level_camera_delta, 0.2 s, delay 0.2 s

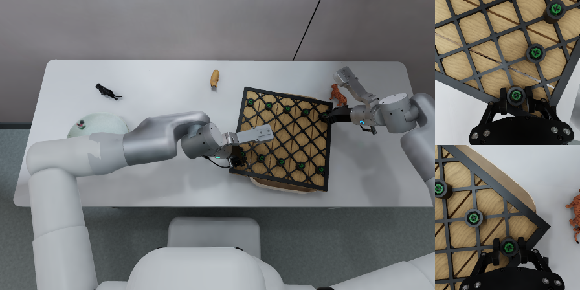R 373 778 369, -26 87 41, 85 1 52, 26. L 84 778 231, 45 88 15, 29 1 -96, 26. Camera 909, 1 95 32, 100 -1 0

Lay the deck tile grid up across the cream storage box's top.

R525502504502502500474 L528504494500501498474
